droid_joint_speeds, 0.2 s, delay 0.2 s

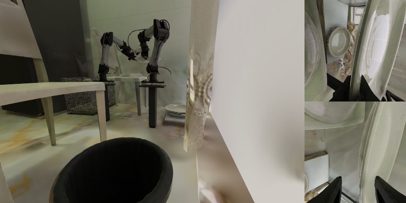R joints 46 59 57 -39 27 -69, 263 -87 622, 79 17 -59, 58 14 81, 40. L joints -6 104 94 -55 53 -32, 395 74 610, 17 -82 -54, 13 -53 84, 7. Camera -973 -550 456, 93 30 -23, 30 -95 0

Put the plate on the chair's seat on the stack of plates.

[-0.06, 0.06, -0.04, 0.12, -0.04, -0.04, 0.56, 0.00, 0.00, 0.00, 0.00, 0.00, 0.00, 1.00]
